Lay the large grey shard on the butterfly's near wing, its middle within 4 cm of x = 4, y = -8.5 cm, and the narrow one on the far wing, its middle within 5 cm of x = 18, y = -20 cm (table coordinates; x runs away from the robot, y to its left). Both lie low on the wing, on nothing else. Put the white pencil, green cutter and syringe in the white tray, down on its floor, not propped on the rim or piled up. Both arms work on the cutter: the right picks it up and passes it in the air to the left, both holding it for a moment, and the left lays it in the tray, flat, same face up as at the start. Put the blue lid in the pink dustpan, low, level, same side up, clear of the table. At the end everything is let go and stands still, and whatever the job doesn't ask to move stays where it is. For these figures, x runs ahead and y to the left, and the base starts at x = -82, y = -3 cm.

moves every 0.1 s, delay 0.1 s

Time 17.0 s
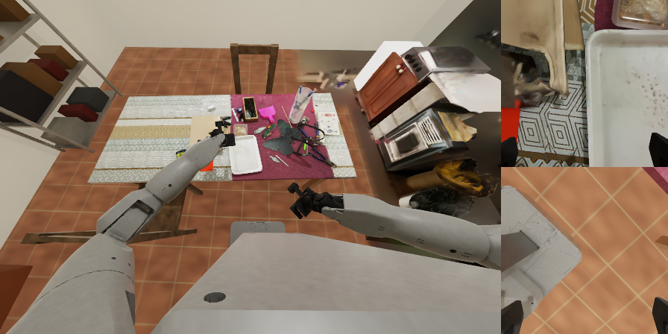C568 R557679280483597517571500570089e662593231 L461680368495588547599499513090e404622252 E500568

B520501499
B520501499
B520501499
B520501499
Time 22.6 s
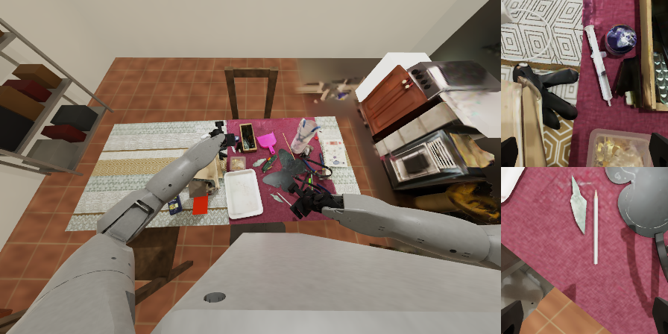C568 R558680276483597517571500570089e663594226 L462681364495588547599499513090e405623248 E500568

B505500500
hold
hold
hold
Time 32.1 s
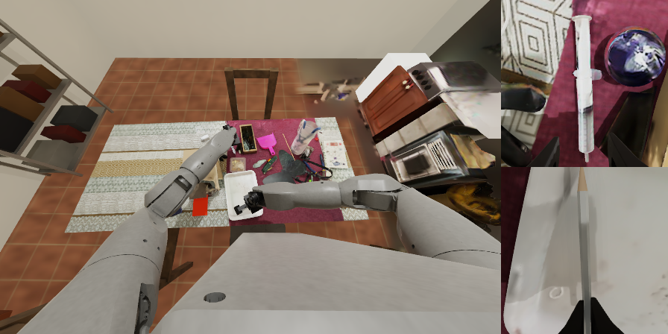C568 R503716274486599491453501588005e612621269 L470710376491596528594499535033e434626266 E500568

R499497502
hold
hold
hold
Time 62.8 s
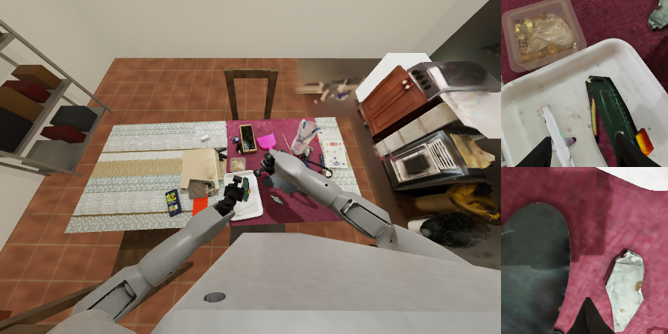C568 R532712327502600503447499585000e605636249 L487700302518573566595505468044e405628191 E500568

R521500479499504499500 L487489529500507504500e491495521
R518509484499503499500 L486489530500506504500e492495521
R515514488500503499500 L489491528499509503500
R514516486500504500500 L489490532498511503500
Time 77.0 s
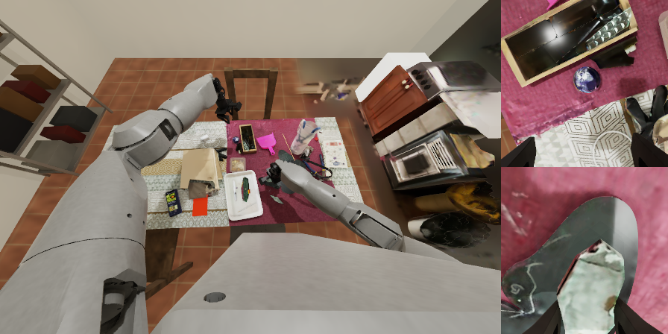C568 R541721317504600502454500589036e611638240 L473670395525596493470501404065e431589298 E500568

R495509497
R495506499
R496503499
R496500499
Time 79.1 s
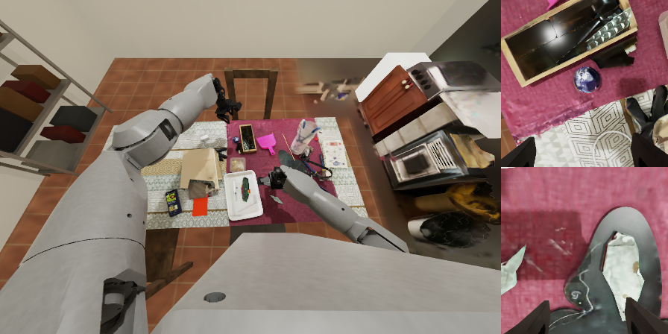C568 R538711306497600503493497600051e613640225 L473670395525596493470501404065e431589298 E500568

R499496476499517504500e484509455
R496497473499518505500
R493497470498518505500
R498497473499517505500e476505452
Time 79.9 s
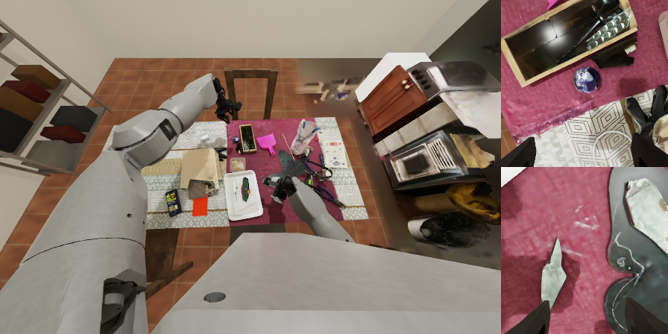C568 R544707295492599509539495592051e601645196 L473670395525596493470501404065e431589298 E500568

R502499480498512504500
R500498490499506502500
R502497495501505501500e473497482
R505497496501506501500e466497479
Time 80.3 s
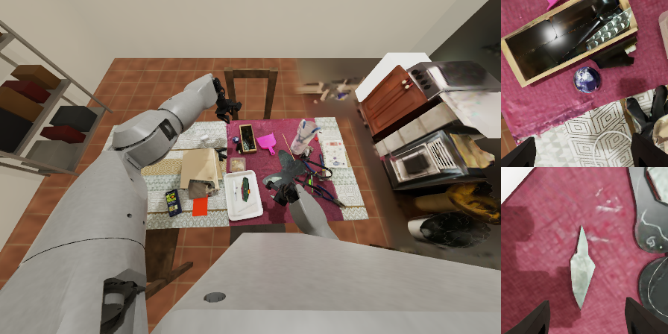C568 R544708287489599508553500585051e590644182 L473670395525596493470501404065e431589298 E500568

R502498492500507502500e462495477
R492498486498505504500
R499497491499506503500
R505497496500506501500e469494486
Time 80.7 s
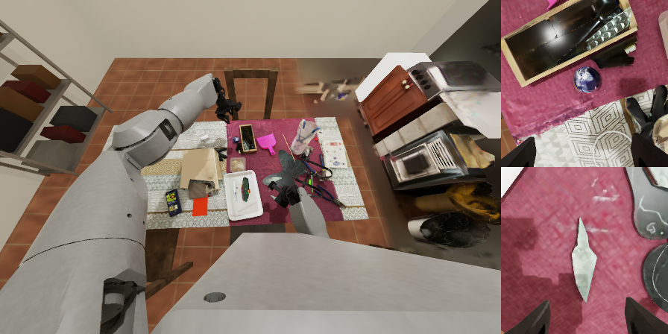C568 R546708285487599509561500579051e578643174 L473670395525596493470501404065e431589298 E500568

R505498499501504500500e472495490
R494497497e480496494
R489497496499499503500
R499498499
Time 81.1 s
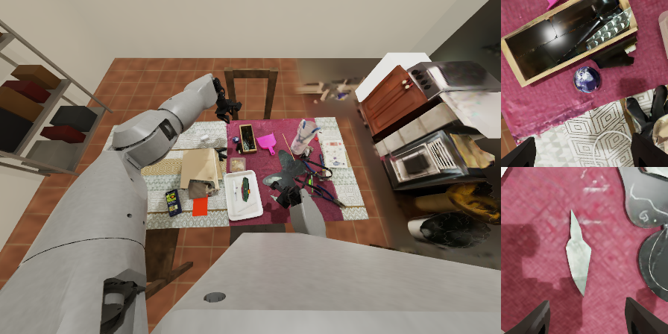C568 R548707284488599511565500576051e571642171 L473670395525596493470501404065e431589298 E500568

R504498501
R502498501
R500498501
R500498501
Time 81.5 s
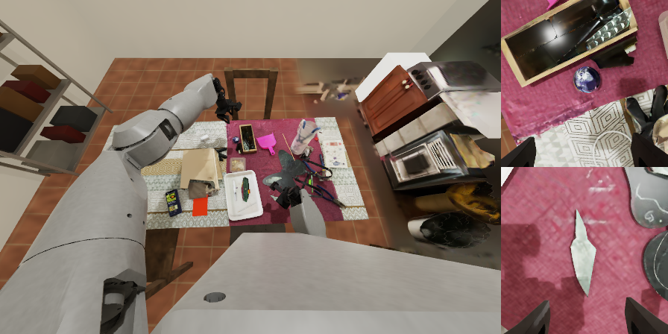C568 R548707284488599510564500577051e571642171 L473670395525596493470501404065e431589298 E500568

R500498501
R500498501
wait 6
R496513501
R492527503500499500500
R493523501e474498503
R491518500e473497503
R490518503
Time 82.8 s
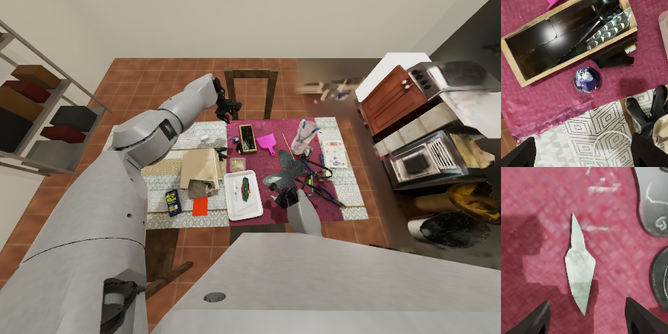C568 R548716285488599511563499578051e567643173 L473670395525596493470501404065e431589298 E500568

R490522500
R494520500
R498510501e504500504 Le501498500
R498505502
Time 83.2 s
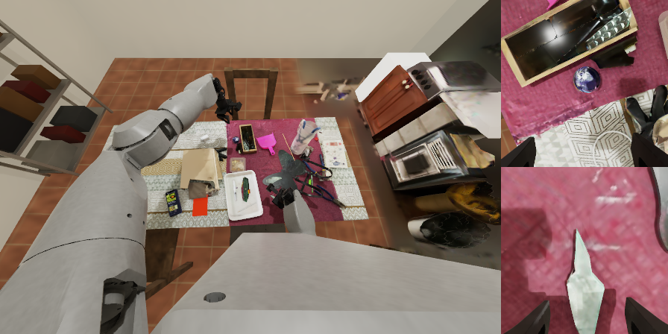C568 R545724286488599510563500577051e562643175 L473670395525596493470501404065e431589298 E500568

R497506501
R501506502
R499506500
R498502500
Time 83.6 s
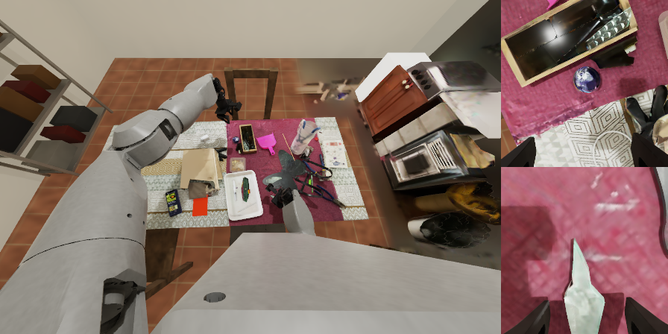C568 R544726286488599510563500577051e563643176 L473670395525596493470501404065e431589298 E500568

hold
R499499500500500500495
R499499500500500500495
R499499500500500500490
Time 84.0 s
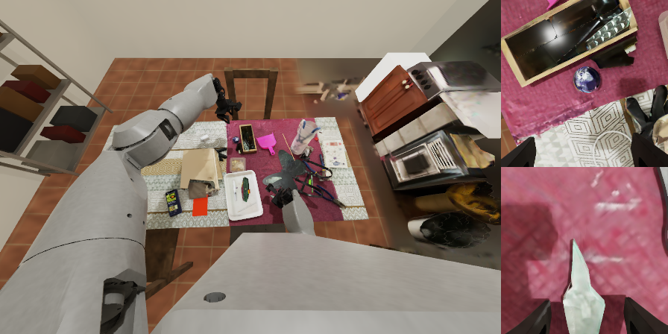C568 R545727286488599510563500577048e563643176 L473670395525596493470501405065e431589298 E500568

R499498500500500500490
R499498500500500500490
R499499500500500500490
R500499500500500500490
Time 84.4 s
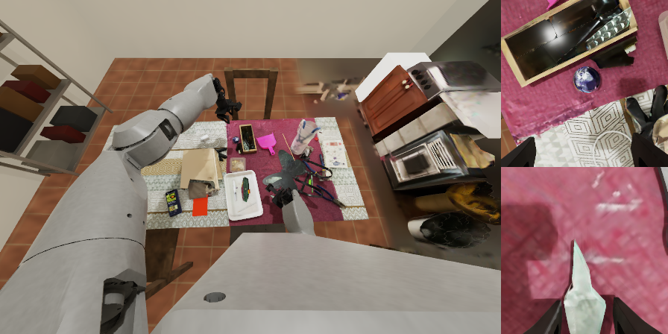C568 R544727286488599510563500577033e562643176 L473670395525596493470501405065e431589298 E500568

R500498500500500500490
R500498500500500500490
R500498500500500500490
R500499500500500500495
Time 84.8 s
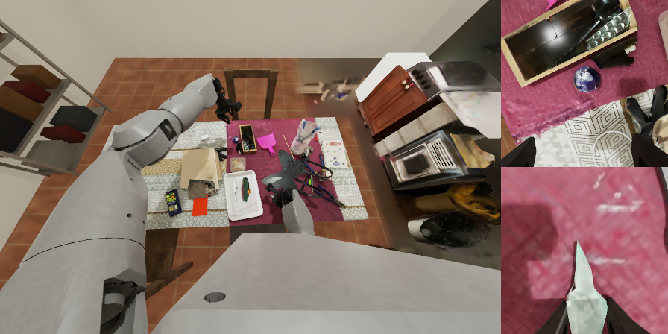C568 R544727286487599510563500577026e562643176 L473670395525596493470501405065e431589298 E500568

R500498500500500500495
R499477504500500500495
R497456508500500500505
R492462522
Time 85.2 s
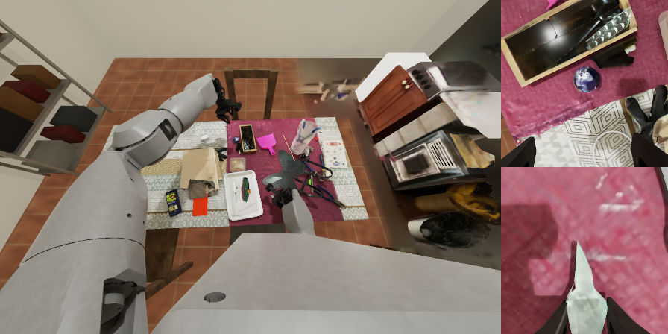C568 R543722286487599509564501577026e563644177 L473670395525596493470501405065e431589298 E500568

R498484519e503503514 Le501499500
R495495524e493503521
R489495527
R489496520
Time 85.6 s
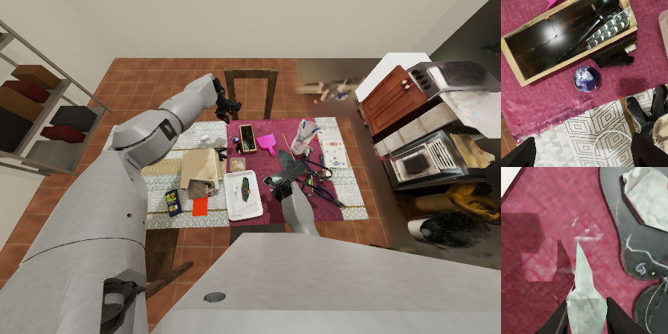C568 R541716295488599510563500578026e564645182 L473670395525597493470501405065e431589298 E500568

R493493513e505501511 Le501498500
R495495516
R493498524
R492495537e490502535
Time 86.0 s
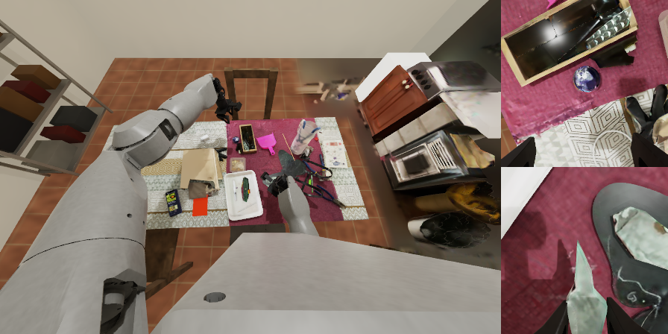C568 R537715301487599509563501578026e562647189 L473670395525597493470501405065e431589298 E500568

R494492529e491501524
R496493527
R503497528
R507498534500501500500
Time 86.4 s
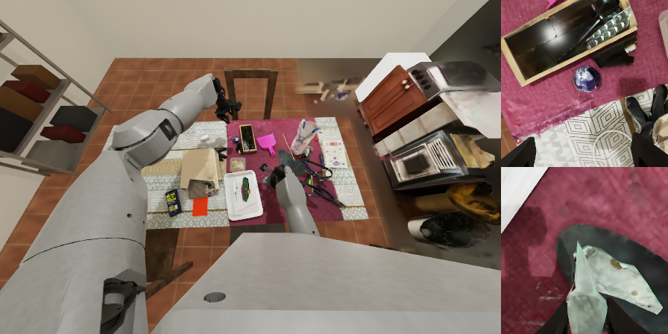C568 R535713313487599510563500577026e560648200 L473670395525597493470501405065e431589298 E500568

R516494539501502500500e491498532
R521493536501502500500e493497529
R520495531500503501500
R508497517
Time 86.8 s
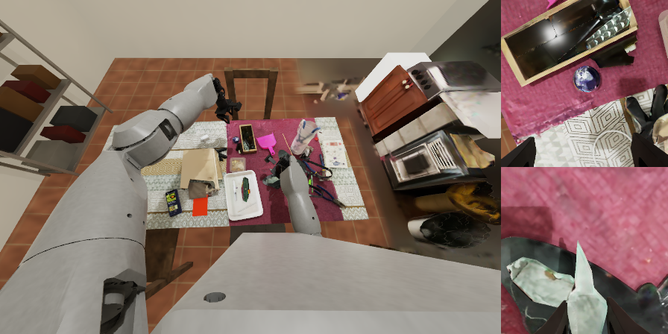C568 R543712325489599512566499575026e559648211 L473670395525597493470501405065e431589298 E500568

R513498517
R520499521500501500500
R527498527500503499500
R522496521
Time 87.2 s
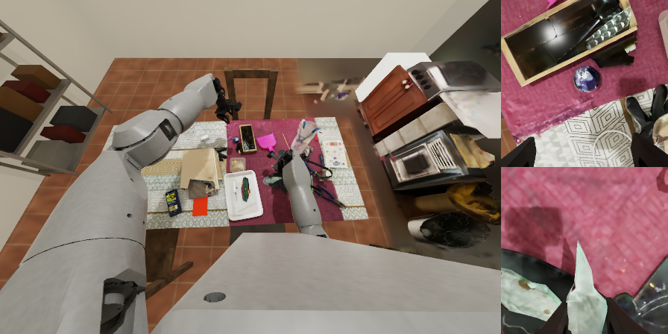C568 R548713333487599510567501574026e560647219 L473670395525597493470501405065e431589298 E500568

R518495521
R518498521500501501500
R520499522e502494523
R520496521500502500500e501494520
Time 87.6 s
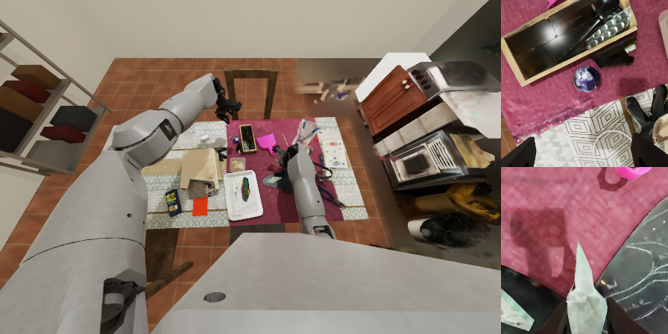C568 R556713342487599511569500573026e563647227 L473670395525597493470501405065e431589298 E500568

R513501515
R506505510
R505508507
R506507505
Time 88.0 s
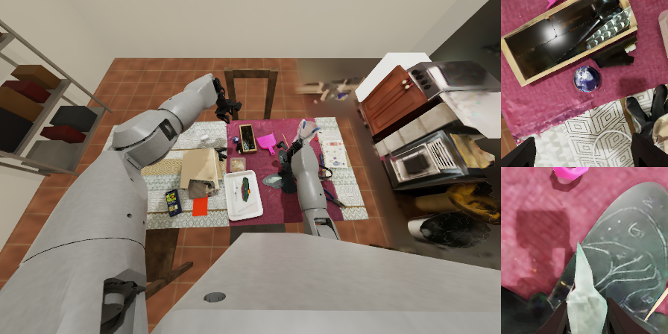C568 R561713348488599512570500572026e564645234 L473670395525597493470501405065e431589298 E500568

R506505504
R504502505
R504502505500501500500
R505503505
